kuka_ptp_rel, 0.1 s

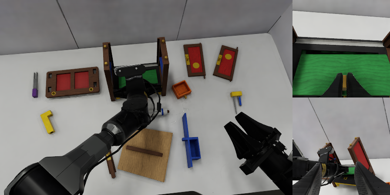R joints -8 52 -15 -61 -50 70, 262 -202 302, 84 55 1, 51 -76 -40, 40. L joints -43 127 -91 61 33 -93, 475 1 107, 72 -5 -69, 2 -100 9, 4. Camera 156 6 760, 37 -4 -93, -9 -100 1

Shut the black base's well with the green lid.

R: GRIP(40.0)
L: PTP_REL {A1 0.32, A2 0.40, A3 -0.34, A4 -0.84, A5 -0.25, A6 0.88}
L: GRIP(0.0)
